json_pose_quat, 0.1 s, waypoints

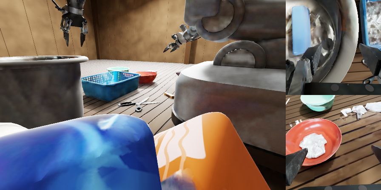R 382 -437 292, 80 -15 -58, -19 -98 -1, 101. L 474 336 343, 36 0 -93, -3 -100 -1, 62. Camera -153 670 330, 55 -76 -35, -81 -59 0
{"right": {"position": [0.382, -0.437, 0.292], "rotation": [0.039, 0.886, -0.085, 0.455], "gripper": 0.101}, "left": {"position": [0.474, 0.336, 0.343], "rotation": [0.000, -0.983, 0.014, -0.182], "gripper": 0.062}}

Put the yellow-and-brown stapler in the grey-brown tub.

{"right": {"position": [0.383, -0.438, 0.292], "rotation": [0.040, 0.885, -0.086, 0.455]}, "left": {"position": [0.461, 0.287, 0.349], "rotation": [-0.001, -0.982, -0.002, -0.191], "gripper": 0.063}}
